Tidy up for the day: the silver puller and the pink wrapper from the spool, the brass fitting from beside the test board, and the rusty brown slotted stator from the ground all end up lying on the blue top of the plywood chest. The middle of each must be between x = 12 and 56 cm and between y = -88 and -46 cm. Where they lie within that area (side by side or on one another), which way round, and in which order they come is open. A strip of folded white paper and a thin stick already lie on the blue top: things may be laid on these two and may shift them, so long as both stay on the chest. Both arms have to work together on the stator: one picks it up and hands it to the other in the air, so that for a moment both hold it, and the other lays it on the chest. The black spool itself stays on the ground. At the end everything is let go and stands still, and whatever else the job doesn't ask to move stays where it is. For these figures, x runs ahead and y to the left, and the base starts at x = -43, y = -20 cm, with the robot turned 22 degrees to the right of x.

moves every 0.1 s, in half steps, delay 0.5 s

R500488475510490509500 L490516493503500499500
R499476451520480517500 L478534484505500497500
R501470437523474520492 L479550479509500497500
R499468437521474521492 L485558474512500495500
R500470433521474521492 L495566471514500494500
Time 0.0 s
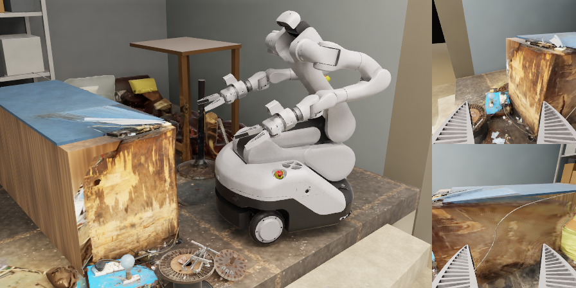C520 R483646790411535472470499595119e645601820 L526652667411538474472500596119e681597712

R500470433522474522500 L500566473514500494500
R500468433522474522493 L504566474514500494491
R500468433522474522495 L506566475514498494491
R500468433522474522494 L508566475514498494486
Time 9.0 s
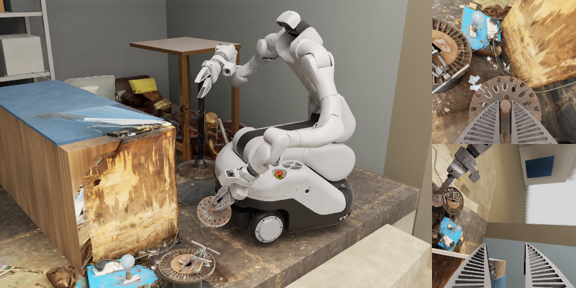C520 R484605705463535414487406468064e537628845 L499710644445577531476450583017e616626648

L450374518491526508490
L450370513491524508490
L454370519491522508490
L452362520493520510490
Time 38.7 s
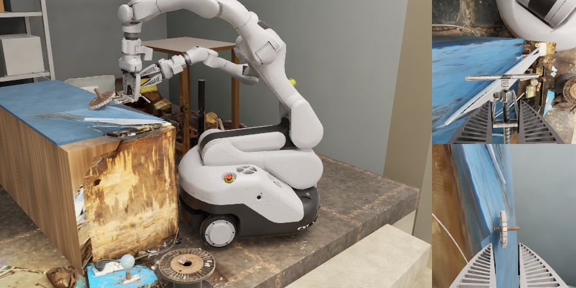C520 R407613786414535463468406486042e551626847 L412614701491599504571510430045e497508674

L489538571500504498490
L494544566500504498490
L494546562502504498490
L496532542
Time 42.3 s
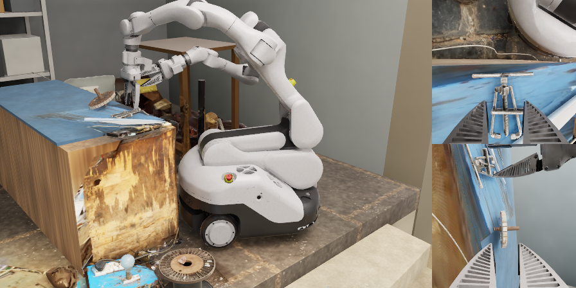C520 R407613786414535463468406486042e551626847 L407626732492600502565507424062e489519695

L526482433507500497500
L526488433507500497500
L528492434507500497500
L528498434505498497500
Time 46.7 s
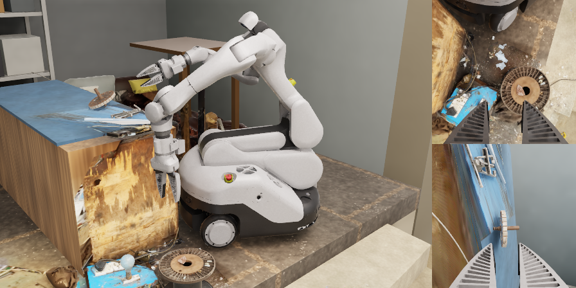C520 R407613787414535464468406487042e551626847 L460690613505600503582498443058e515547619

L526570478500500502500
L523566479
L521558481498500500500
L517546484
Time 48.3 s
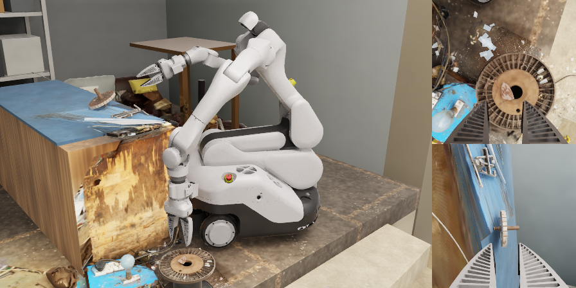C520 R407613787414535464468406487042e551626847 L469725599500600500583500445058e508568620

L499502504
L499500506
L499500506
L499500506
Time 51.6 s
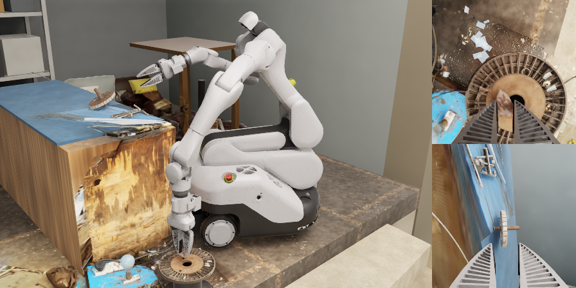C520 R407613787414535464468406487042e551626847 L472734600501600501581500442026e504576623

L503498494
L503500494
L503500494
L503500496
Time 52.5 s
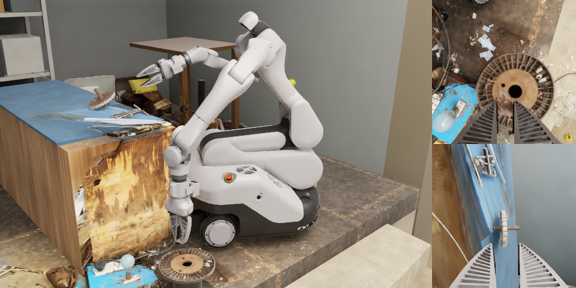C520 R407613787414535464468406487042e551626847 L470724599499600500582501442026e512567618

L457392546502498500490
L451388553504498501490
L449390555
L450390559506498503490
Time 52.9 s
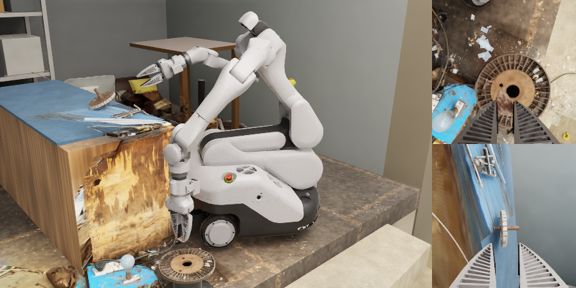C520 R407613787414535464468406487042e551626847 L470718599501600499581499442026e514563617

L450392559508498503490
L450396559508500503490
L452398561506500503490
L453400566505500505490
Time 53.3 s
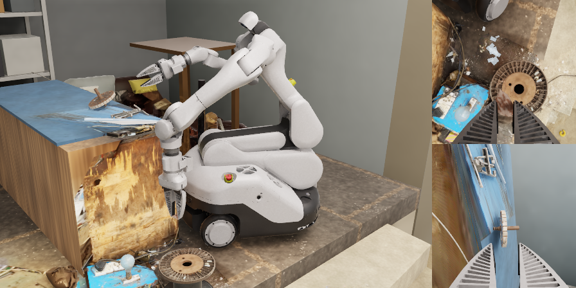C520 R407613787414535464468406487042e551626847 L465700607503600500582498442026e520555615

L455400568507500505490e495446517
L455402570509498505490e490442523
L447396567507500507490
L455404572509500505490
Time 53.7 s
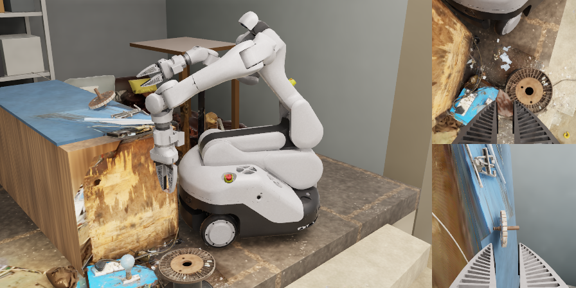C520 R407613787414535464468406487042e551626847 L457679619503600505582501443026e523547616

L458410576509498505490
L460414579509498505490e490448529
L459416581509498505490e489444535
L455416584509498507490
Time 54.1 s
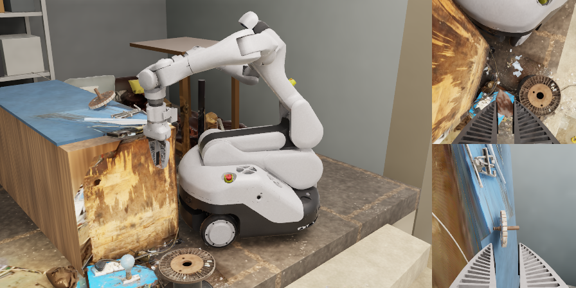C520 R407613787414535464468406487042e551626847 L448657635500599511582507443026e522537619

L458420589509496507490
L461428593507494507490
L463432595505494505490e484446548
L469448584504494503490e480450552
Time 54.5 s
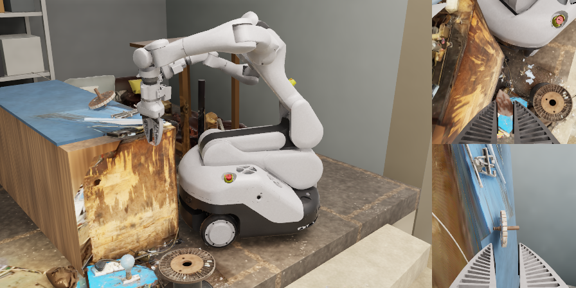C520 R407613787414535464468406487042e551626847 L440640650497598518582513445026e521528624

L472458566499494504490
L476468565500494502490
L479472568498494502490
L481480570496492499490
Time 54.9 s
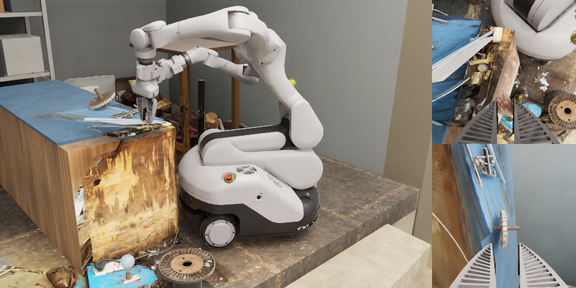C520 R407613787414535464468406487042e551626847 L433625669492597524584520449026e519520630

L481484572496492497490
L481492572494492497490
L483500570492490497490e468472578
L485510571489488494490e465476586
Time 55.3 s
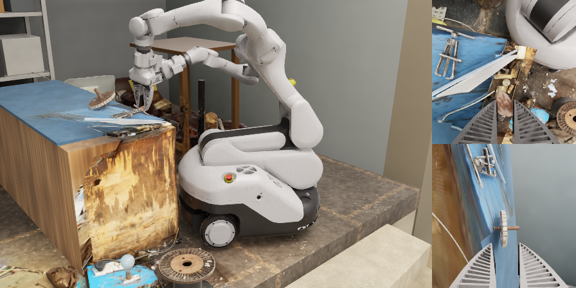C520 R407613787414535464468406487042e551626847 L427618682489597523585521452026e515512639

L483512570486488496490
L490528567487488494490
L490540563487488494490
L493554556489490494490
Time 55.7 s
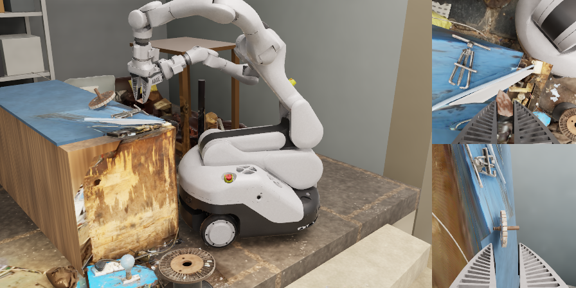C520 R407613787414535464468406487042e551626847 L424615697490598519588518457026e509508651

L497564548489492494490
L500544528493496495490
L502540516
L502544512500496498490
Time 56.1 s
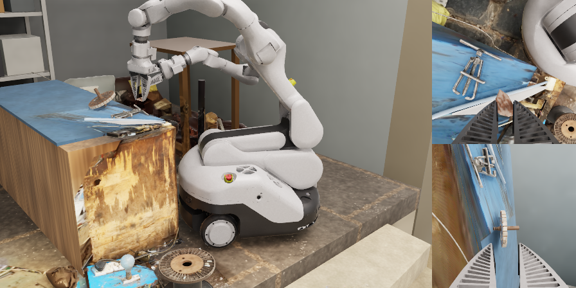C520 R407613787414535464468406487042e551626847 L421618708491599510592512462026e503505665

L504546511
L505534507
L505528505e491508517
L503528505e492508515
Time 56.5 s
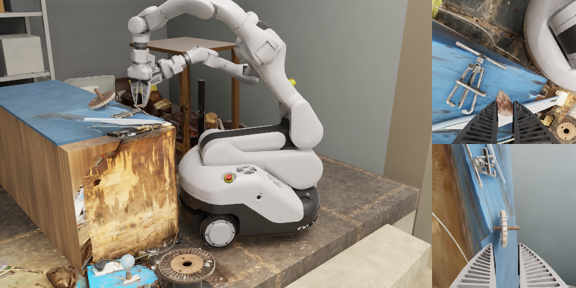C520 R407613787414535464468406487042e551626847 L420627715493600504593508465026e496509676

L501520506
L503518507
L503518505
L504516503
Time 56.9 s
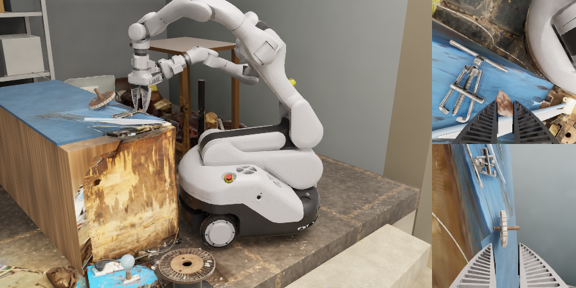C520 R407613787414535464468406487042e551626847 L420634716494600503594507467026e494511677

L504516503
L504516503
L502516500
L502512500
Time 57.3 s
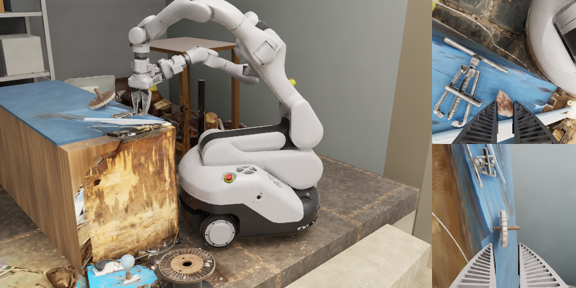C520 R407613787414535464468406487042e551626847 L420637716494600503594507467026e493512679

L502508502
L502504502
hold
hold
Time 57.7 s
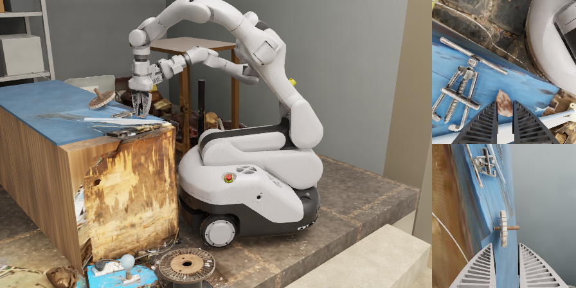C520 R407613787414535464468406487042e551626847 L420639717494600504594507466026e492512679

hold
hold
hold
hold
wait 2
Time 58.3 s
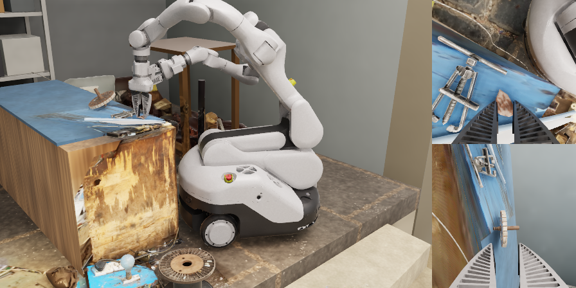C520 R407613787414535464468406487042e551626847 L420640717494600503594507467026e492513679

L500500500498500500522
L500500500498500500522
L502478498500500500516
L503456496
L503426494500498500500
L503408492
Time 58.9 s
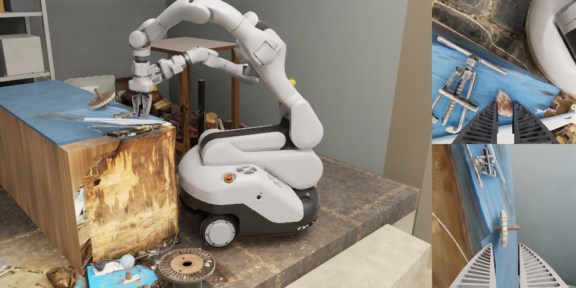C520 R407613787414535464468406487042e551626847 L420640717494600503594507467029e492513679

L507422471500486502500
L514444451499476504500
L520462434497470504500
L519468432499468504500
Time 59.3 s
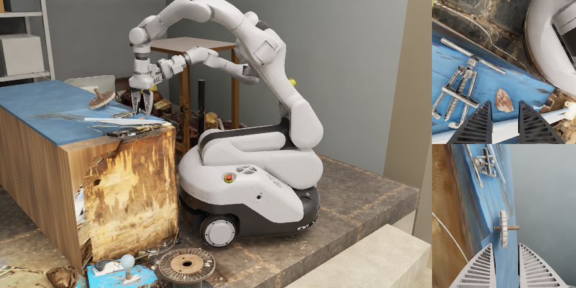C520 R407613787414535464468406487042e551626847 L421635716495600503594506467046e494511678

L521476430500466502500
L521480430502466502500
L521488430502466502500e532490452
L523494431502466500500
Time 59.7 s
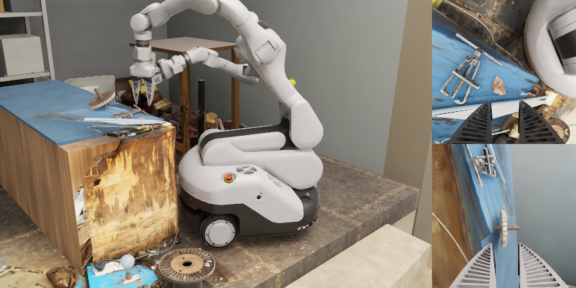C520 R407613787414535464468406487042e551626847 L425622708494600502598506481046e502504674

L524504433505468497500
L523510431505470497500
L522518435507470497500
L522524439507470497500
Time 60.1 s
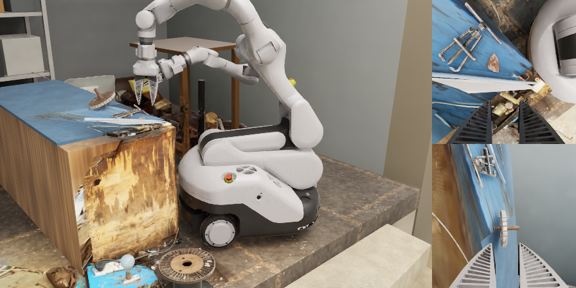C520 R407613787414535464468406487042e551626847 L429619696493600501600507502046e508500668

L519532442507474495500
L519538444507476495500e502528446
L518546448507476495500e501534443
L518554448507476495500
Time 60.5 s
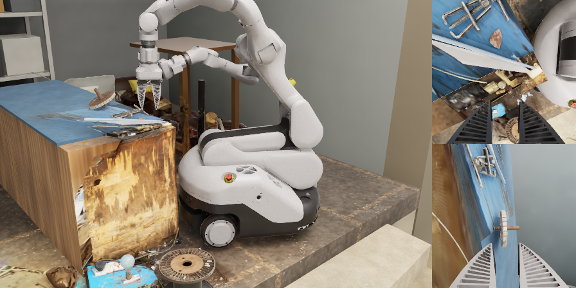C520 R407613787414535464468406487042e551626847 L434621682495600503597504524046e512501659

L517558454505478495500
L516560462505478495500
L514564464505480495500
L511566465505480497500
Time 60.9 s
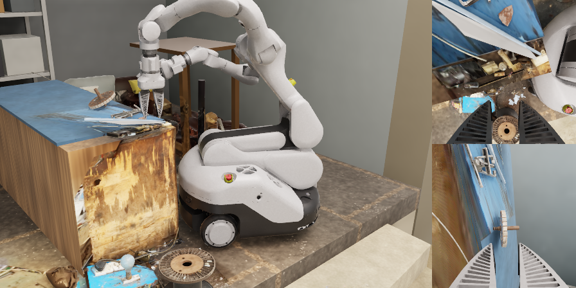C520 R407613787414535464468406487042e551626847 L439628671498600507591499542046e513505650

L511562469502480498500
L510564473502480498500e496544461
L510570475502482500500e496550459
L514574476502482500500
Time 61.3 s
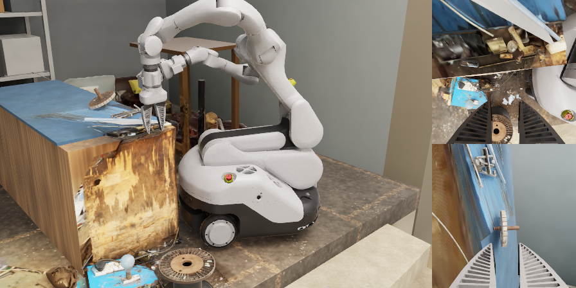C520 R407613787414535464468406487042e551626847 L442640663500599510583495555046e512511642

L513574482502480500500
L509574483500480502500
L509574481500480502500
L508574485499480504500
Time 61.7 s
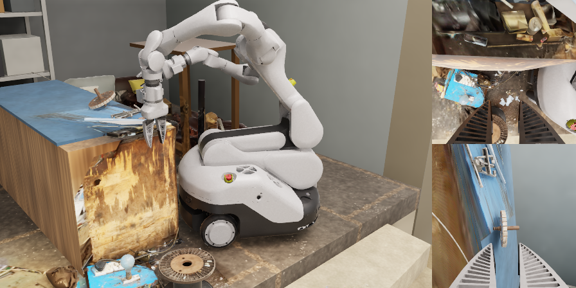C520 R407613787414535464468406487042e551626847 L443652657498599512575493566046e511519636

L504576488499480506500e503558466
L503576492499482506500e505560468
L512582490499480506500
L507580493499478508500
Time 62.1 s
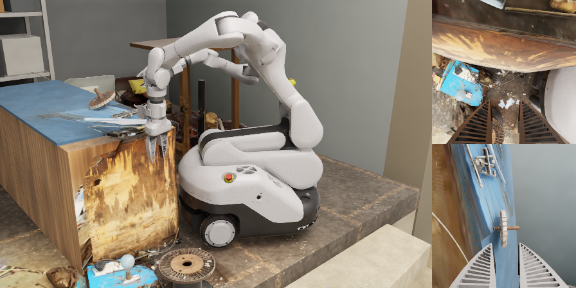C520 R407613787414535464468406487042e551626847 L445668652494599512564494577046e510529629

L503576496499480508500
L501576496498480510500
L500576498498480512500
L502576498498480510500
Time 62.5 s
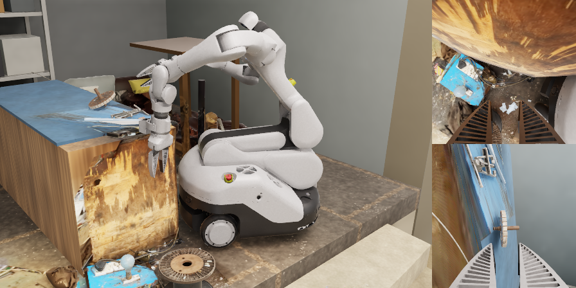C520 R407613787414535464468406487042e551626847 L444681650488599509554498584046e511538624

L502578500498480510500
L498578500496480512500e493566493
L500578502496480512500e492568497
L512586500499480508500
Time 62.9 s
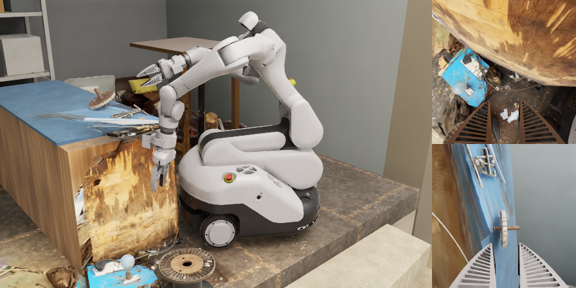C520 R407613787414535464468406487042e551626847 L443697648478598505539504592046e510549621

L506584501498480510500
L498578502498480512500
L499580504498482512500
L495580503496484512500
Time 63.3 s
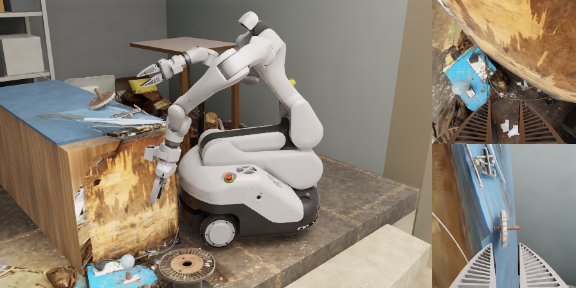C520 R407613787414535464468406487042e551626847 L441711648469595498525510596046e508560620

L495578503497484510500
L495576505499486508500e488578524
L495566503499490508500e497572522
L509562497497492504500
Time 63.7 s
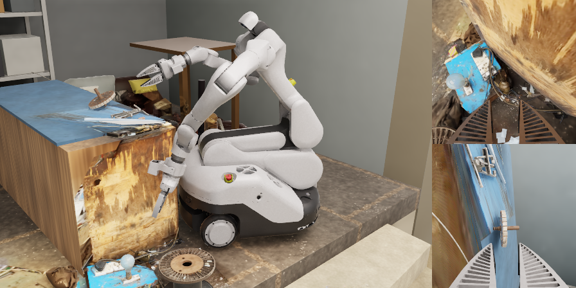C520 R407613787414535464468406487042e551626847 L440724647463593493512512599046e505571622

L500548500499494504500
L493534503499494504500
L497520504
L495516503
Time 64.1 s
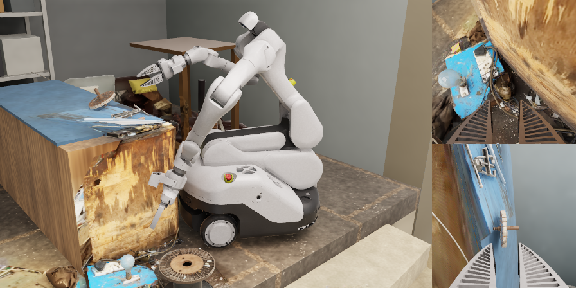C520 R407613787414535464468406487042e551626847 L437739647456589487499514599046e501586627

L490514498500498502500
L491514503
L493512503
L491510503
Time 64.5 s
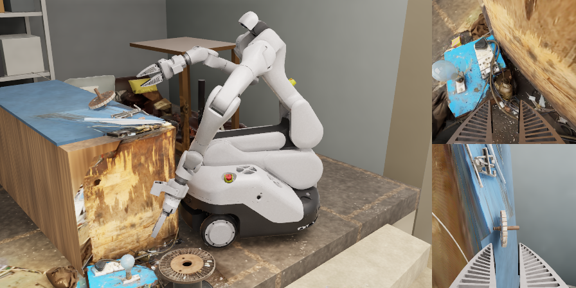C520 R407613787414535464468406487042e551626847 L437747647455588484495515599046e500594631

L491510503500500502500
L491510503
L494510501
L494506501
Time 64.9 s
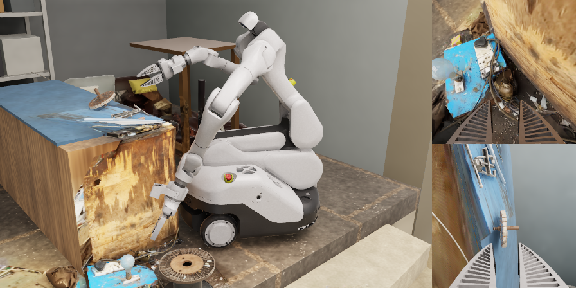C520 R407613787414535464468406487042e551626847 L437749647455588484494515599046e499596633

L495502503
L495500503
L493498503
L493498503
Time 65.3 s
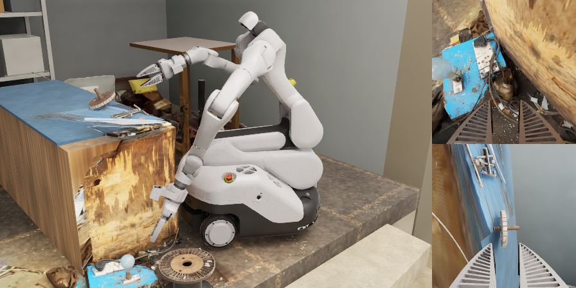C520 R407613787414535464468406487042e551626847 L436751647455588483493516599046e499597634

L495498503
L496498501
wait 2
L482512497500498502500
L465526493
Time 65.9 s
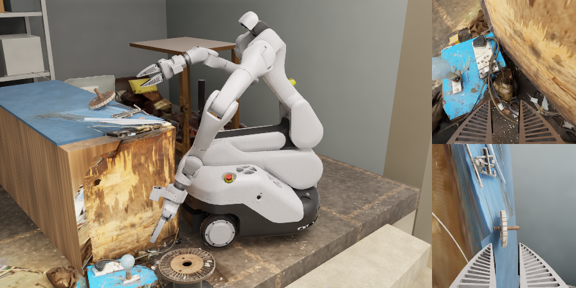C520 R407613787414535464468406487042e551626847 L435752647455588483493515599046e498598635

L457540491498498500500
L455548489496498499500
L457554491496498499500
L462558494496498497500
L488552500
L509546505
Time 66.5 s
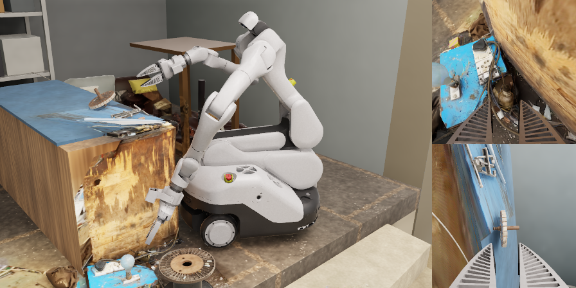C520 R407613787414535464468406487042e551626847 L429754645453587483492515598046e497601639

L521540505
L520536503
L516526502
L512516502
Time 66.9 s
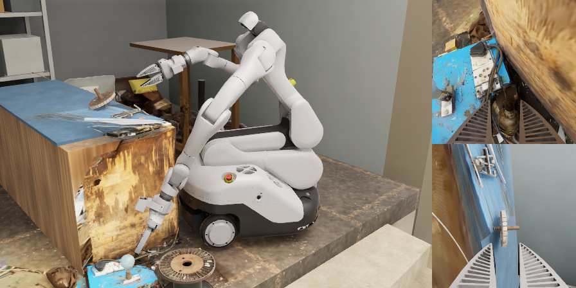C520 R407613787414535464468406487042e551626847 L419763643453586480489517598046e493610651

L506508501500500500460
L504506501500500500460
L504504501500500498462
L506504501500500498462
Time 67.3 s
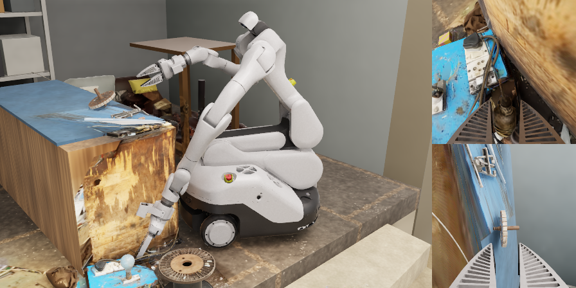C520 R407613787414535464468406487042e551626847 L421770643454586480490518598046e494616657

L506504501500500498462
L496488501
L486474500
L483440493
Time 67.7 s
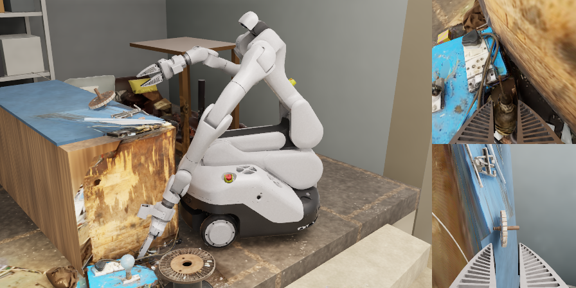C520 R407613787414535464468406487042e551626847 L422771643454586480490518598038e495617658

L488418488e503436415
L499402482e517426399
L523404471
L515438478
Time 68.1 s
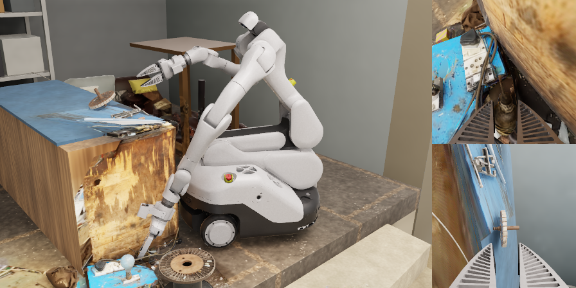C520 R407613787414535464468406487042e551626847 L421769644455587480490517598038e494614654

L494472485
L495494493
L497496495
L497496495
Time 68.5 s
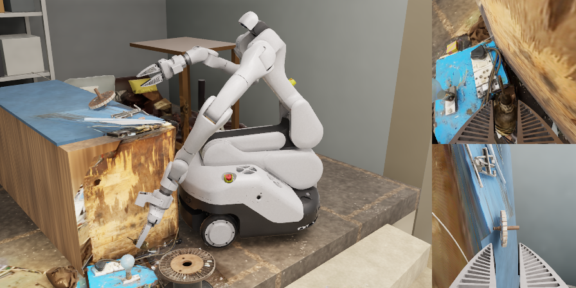C520 R407613787414535464468406487042e551626847 L422755644455587480490517598038e495604643

L497496495
L499498496
hold
hold
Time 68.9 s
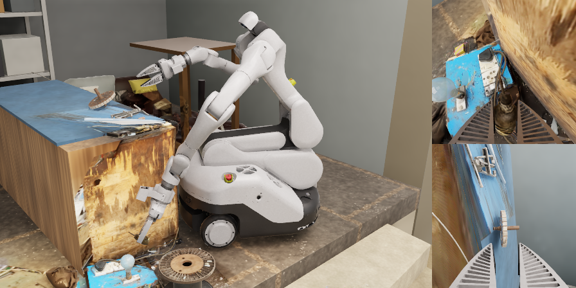C520 R407613787414535464468406487042e551626847 L423750642455587480490517598038e496599637

hold
L500468488500504498490
L500434474503510496490
L484402459505516497490
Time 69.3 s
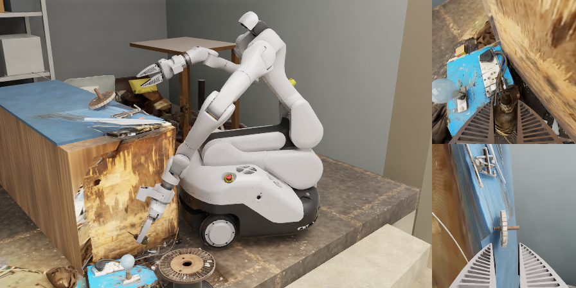C520 R407613787414535464468406487042e551626847 L422749642455587480490518598038e497596635

L477388452507518495490
L469378451509520495490e547410442
L465376450509522495490e550420453
L475384450509520493490
L474386456509520493490
L462378460509520497490
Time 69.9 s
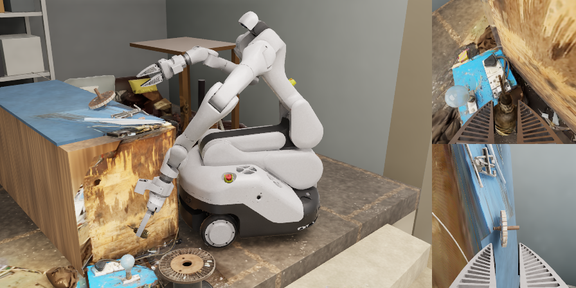C520 R407613787414535464468406487042e551626847 L423737637456589486500516599038e500587628

L459376461509520497490
L458376467509520497490
L456378471509520497490
L455378479509518497490e486464512
